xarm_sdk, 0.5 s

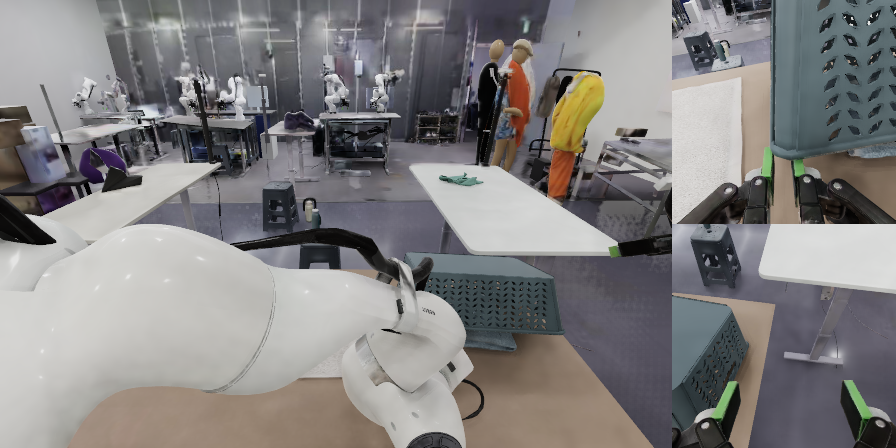R 513 -660 252, 78 6 -62, 12 -99 5, 85. L 469 -205 67, 93 -12 -34, -16 -98 -9, 14. Camera -65 -57 582, 90 2 -43, 2 -100 0
right.set_servo_cartesian([513.1, -659.7, 251.7, 175.2, -51.3, 10.5])
right.set_gripper_position(846)
left.set_servo_cartesian([469.2, -205.3, 67.0, -165.8, -69.4, -22.3])
left.set_gripper_position(138)

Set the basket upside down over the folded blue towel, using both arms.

right.set_servo_cartesian([512.2, -661.7, 251.7, 175.2, -51.1, 10.3])
right.set_gripper_position(845)
left.set_servo_cartesian([453.6, -202.8, 20.8, -166.7, -68.4, -21.0])
left.set_gripper_position(141)
